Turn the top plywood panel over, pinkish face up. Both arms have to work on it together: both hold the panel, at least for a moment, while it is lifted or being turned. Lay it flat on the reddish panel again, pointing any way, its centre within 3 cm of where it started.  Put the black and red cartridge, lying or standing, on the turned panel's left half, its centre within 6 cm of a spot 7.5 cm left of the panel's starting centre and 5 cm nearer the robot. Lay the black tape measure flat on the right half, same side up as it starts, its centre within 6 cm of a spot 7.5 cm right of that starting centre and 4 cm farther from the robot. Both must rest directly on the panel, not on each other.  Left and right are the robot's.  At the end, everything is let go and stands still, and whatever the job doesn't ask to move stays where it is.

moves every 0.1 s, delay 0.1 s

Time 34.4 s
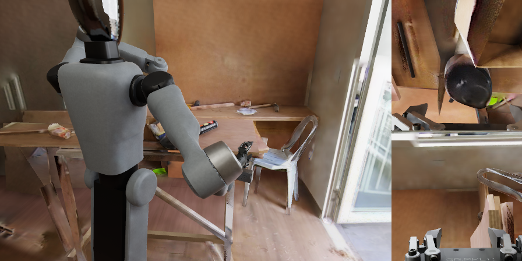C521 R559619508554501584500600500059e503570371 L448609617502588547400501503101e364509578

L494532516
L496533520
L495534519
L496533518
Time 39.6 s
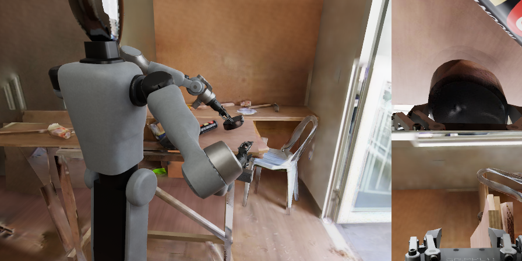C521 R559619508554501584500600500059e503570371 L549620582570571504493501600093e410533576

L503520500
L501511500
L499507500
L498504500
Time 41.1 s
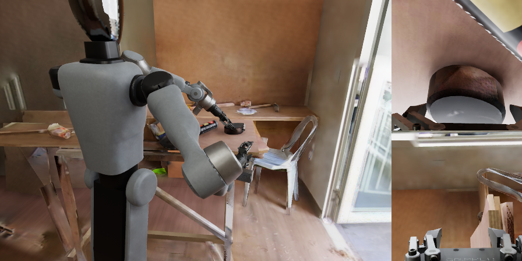C521 R559619508554501584500600500059e503570371 L550626583571570504493501600101e410537576

hold
L488488498
L476477497
L468465497
L465462492
L464460491e457478509
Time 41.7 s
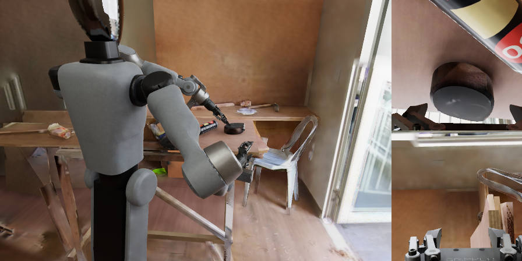C521 R559619508554501584500600500059e503570371 L539616583571570505492501600101e400530579

L464460491e457480506
L468465492
L473469493
L485484493
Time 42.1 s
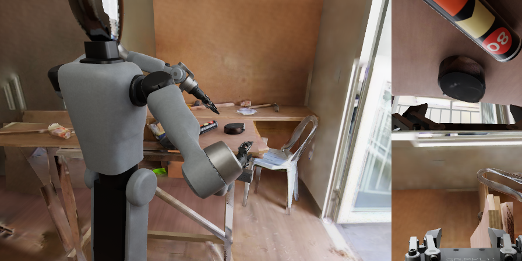C521 R559619508554501584500600500059e503570371 L525601582571570505493501600101e384522582

L496494496
L500500497
hold
hold
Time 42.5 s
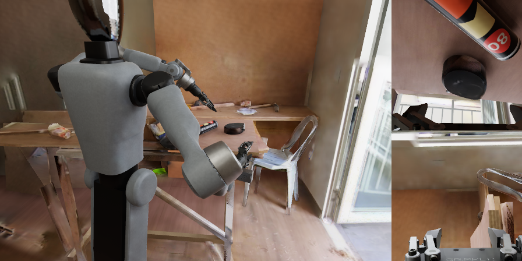C521 R559619508554501584500600500059e503570371 L523598581571570504493501600101e380519582

hold
hold
hold
hold
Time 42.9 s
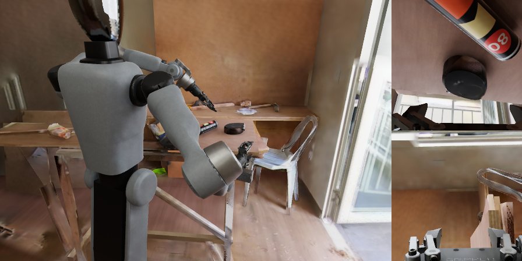C521 R559619508554501584500600500059e503570371 L523598580571570504493501600101e381519582

hold
hold
hold
hold
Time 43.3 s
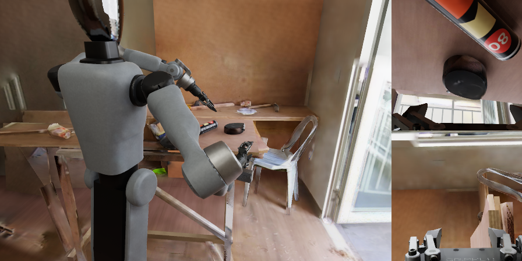C521 R559619508554501584500600500059e503570371 L523598580571570504493501600101e381519582

hold
hold
hold
hold
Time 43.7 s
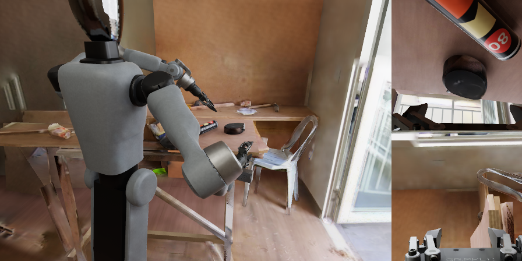C521 R559619508554501584500600500059e503570371 L523598580571570504493501600101e381519582

done
